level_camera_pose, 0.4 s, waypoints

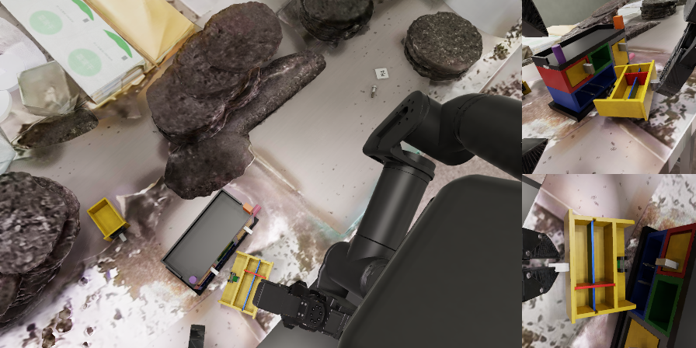R 31 895 17, -41 90 17, 34 -2 94, 10. L -125 817 -57, -2 56 83, -18 82 -55, 108. Camera 946, 0 95 31, 100 0 0
R508724254459590517534498594010 L469704236498556583482582445108

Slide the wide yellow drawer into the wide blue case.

R504724250460587527555500583000
